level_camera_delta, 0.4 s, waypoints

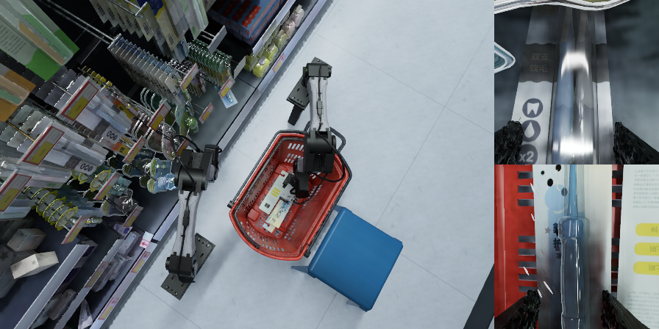R 208 1393 144, -11 93 -34, -84 10 53, 44. L -260 1295 282, -64 65 40, 55 4 83, 63. Camera 1488, 0 98 19, 100 0 0

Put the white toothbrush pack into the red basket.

R500500500500500500501 L500500500500500500495
